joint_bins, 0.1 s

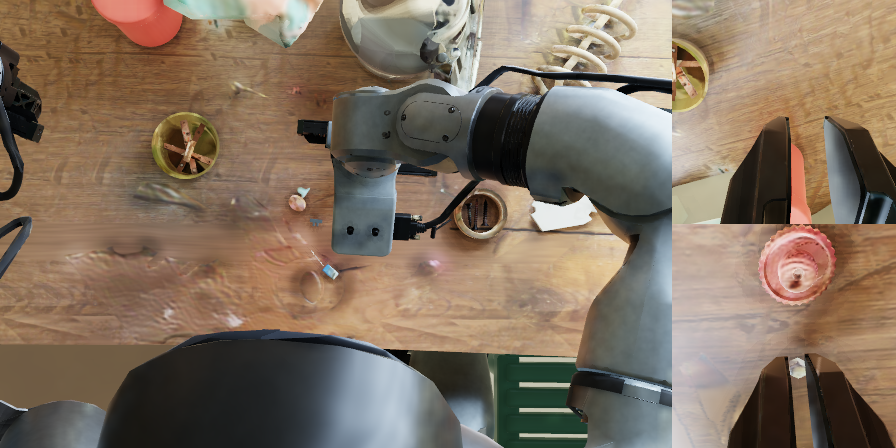R joints -94 -30 101 5 -15 -11 58, 231 -21 19, -1 -1 -100, 4 100 -1, 5. L joints -124 78 -113 11 69 -83 1, 244 250 142, -1 0 -100, 31 95 0, 14. Camera 141 -4 705, 4 1 -100, 5 -100 -1

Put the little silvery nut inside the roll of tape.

125 117 127 114 130 130 131 0 128 128 128 128 128 128 128 44
